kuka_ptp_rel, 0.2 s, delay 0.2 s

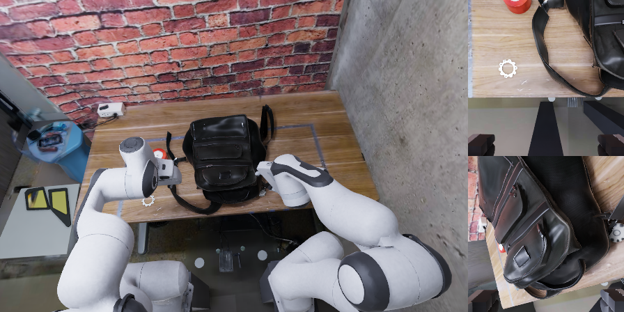R joints 30 -32 -28 -172 68 154 20, 347 -179 229, 36 63 -69, -41 -56 -73, 78. L joints 0 -37 -1 -158 0 119 45, 332 240 309, -2 0 -100, -2 -100 0, 78. Camera -106 -31 1222, 51 -3 -86, -10 -100 -2

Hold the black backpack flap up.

R: PTP_REL {A1 0.81, A2 7.22, A3 -1.47, A4 -0.92, A5 19.35, A6 -13.35, A7 -6.04}
